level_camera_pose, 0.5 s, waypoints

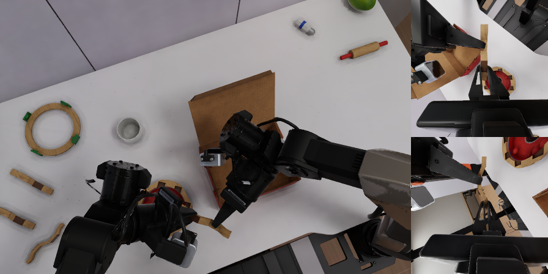R 23 687 12, -57 46 -68, 34 89 31, 6. L -30 681 23, 64 76 11, -37 43 -82, 13. Camera 843, 0 97 26, 100 0 0
R506672253443546432534589531006 L493670256564576511463543418013

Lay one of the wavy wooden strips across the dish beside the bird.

R507671255443546433534588532024 L492670256564576511463543418000
